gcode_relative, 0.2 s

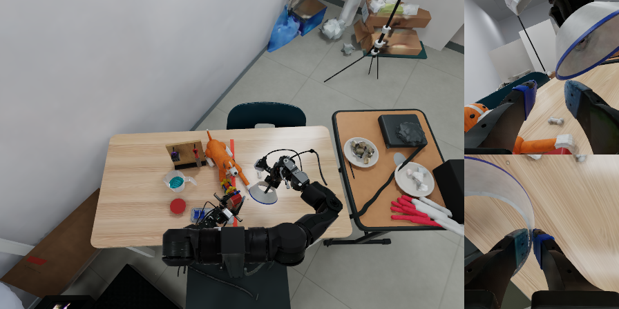R 302 -160 165, 4 17 -98, 82 -56 -7, 3. L 260 -36 152, 60 -73 33, -62 -68 -39, 25. Camera -122 -6 1276, 46 1 -89, -2 -100 -1

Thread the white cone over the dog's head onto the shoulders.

T1 G91 G1 X0.0 Y0.0 Z0.0 A0.0 B0.0 C0.0 S0.0
T2 G91 G1 X-2.9 Y-5.1 Z-1.6 A0.2 B-1.6 C-1.2 S24.1
